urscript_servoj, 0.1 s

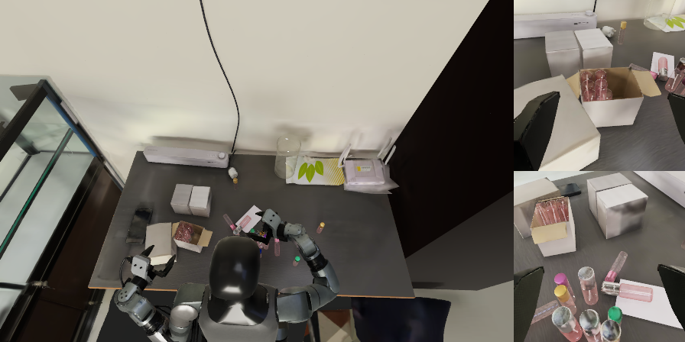R joints -39 -42 10 -26 43 48 40, 280 -14 177, 31 88 -36, 93 -35 -8, 82. L joints 12 17 79 -40 -23 49 -83, 152 286 180, 91 -33 -25, -33 -94 4, 82. Camera -114 -42 1103, 56 3 -83, 7 -100 1
servoj([-0.6808, -0.7295, 0.1712, -0.4616, 0.7436, 0.8446, 0.6968]) # right
rq_move(0) # right
servoj([0.2028, 0.2914, 1.3806, -0.7050, -0.3987, 0.8559, -1.4473]) # left
rq_move(0) # left

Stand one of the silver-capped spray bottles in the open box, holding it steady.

servoj([-0.8332, -0.7047, 0.4067, -0.4022, 0.8061, 0.7977, 0.5632]) # right
